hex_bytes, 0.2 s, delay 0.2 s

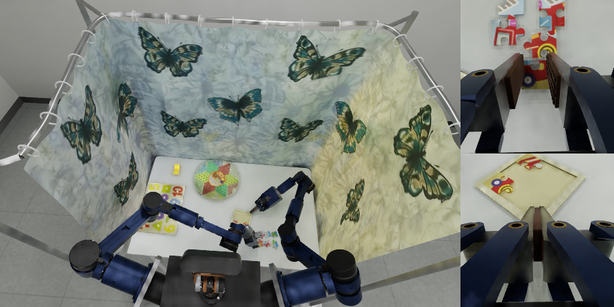R 152 1368 548, -69 64 -34, -44 0 90, 0. L 157 1351 379, 34 94 9, 26 0 -97, 21. Camera 1390, 1 82 57, 100 -2 0

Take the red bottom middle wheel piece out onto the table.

800800800800800800FFF7DD7F7844800800800C23
